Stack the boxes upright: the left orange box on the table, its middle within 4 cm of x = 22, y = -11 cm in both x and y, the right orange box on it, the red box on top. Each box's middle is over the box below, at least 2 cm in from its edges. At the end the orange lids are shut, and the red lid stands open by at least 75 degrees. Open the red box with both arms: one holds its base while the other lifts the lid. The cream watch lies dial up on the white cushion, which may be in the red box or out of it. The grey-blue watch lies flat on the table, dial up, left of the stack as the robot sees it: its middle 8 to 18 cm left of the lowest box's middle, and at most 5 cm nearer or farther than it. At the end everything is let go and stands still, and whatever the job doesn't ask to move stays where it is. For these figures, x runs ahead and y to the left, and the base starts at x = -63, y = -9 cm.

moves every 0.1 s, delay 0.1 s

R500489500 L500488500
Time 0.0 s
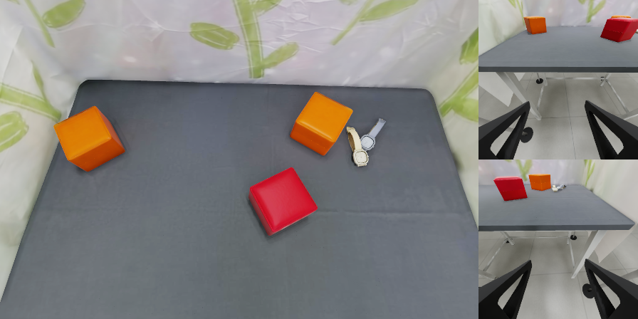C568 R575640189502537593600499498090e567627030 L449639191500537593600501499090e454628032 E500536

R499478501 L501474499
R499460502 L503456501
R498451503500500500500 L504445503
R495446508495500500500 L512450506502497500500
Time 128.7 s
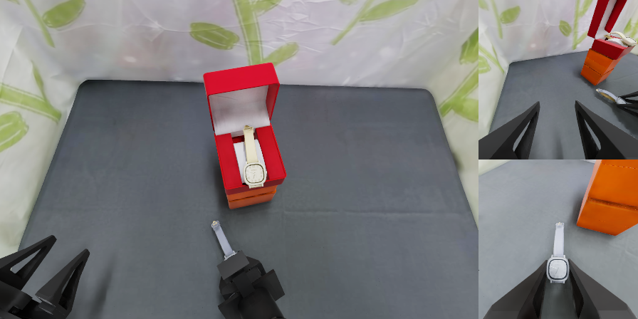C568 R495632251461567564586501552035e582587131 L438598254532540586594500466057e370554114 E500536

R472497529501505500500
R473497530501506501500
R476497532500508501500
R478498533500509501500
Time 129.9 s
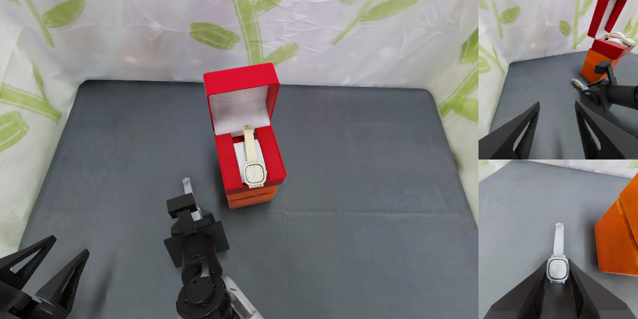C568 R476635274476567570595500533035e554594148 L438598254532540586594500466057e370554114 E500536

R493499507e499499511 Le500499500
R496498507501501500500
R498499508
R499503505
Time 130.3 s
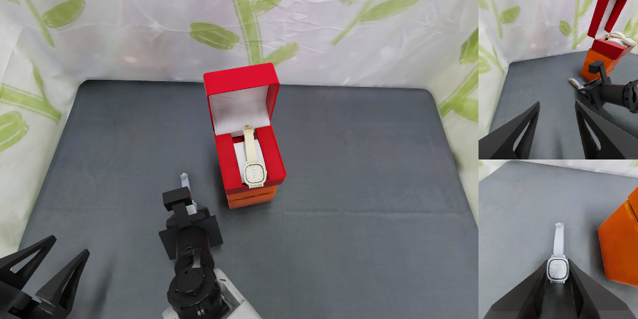C568 R473635277477567571595501530035e551594151 L438598254532540586594500465057e370554114 E500536

R499505502
R500506501
R501505502
R500502502
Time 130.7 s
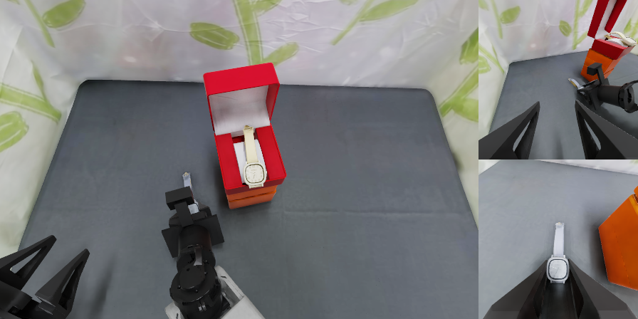C568 R474638277478566571596500529035e551594152 L438598254532540586594500465057e370554114 E500536

hold
hold
hold
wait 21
R501500499499501500521
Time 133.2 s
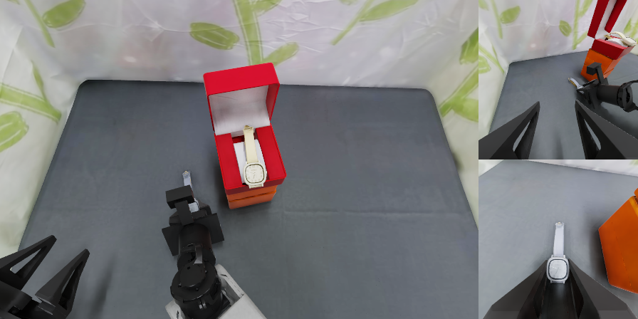C568 R474638278478566572596500529035e551594152 L438598254532540586594500465057e370554114 E500536

R501500499499501500521
R498501498499500500514
R496500498
R498499499
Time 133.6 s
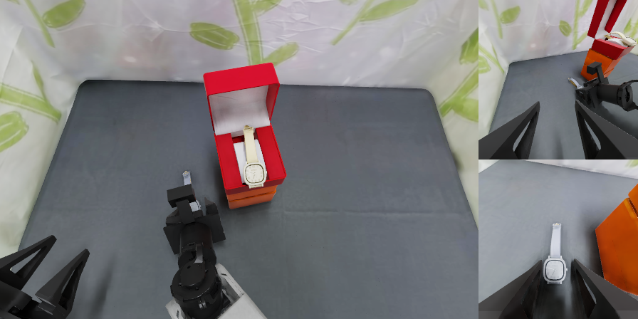C568 R475638279480566573596499528053e551594152 L438598254532540586594500465057e370554114 E500536

R498500498
R498500498
R499493493
R499493494e508499499 Le500499500
R501489490
R504479488
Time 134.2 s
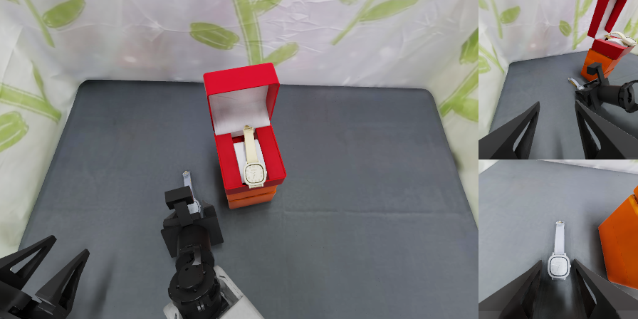C568 R473637276478567571596501529054e551594151 L438598254532540586594500465057e370554114 E500536

R508473486
R506482491e513498494 Le500499500
R505477490
R507466489
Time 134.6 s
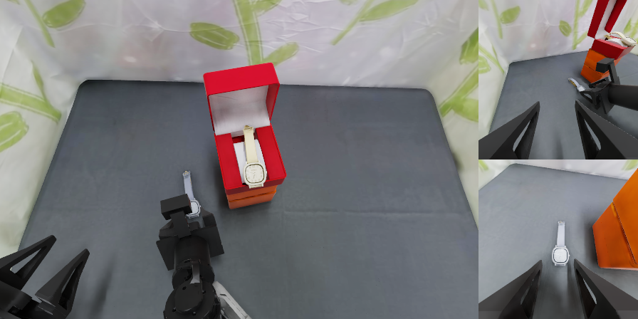C568 R475631271478568570596501529054e554594148 L438598254532540586594500465057e370554114 E500536

R504467493e512498497 Le500499500
R502466492
R503461489
R504466495e508498499 Le500498500
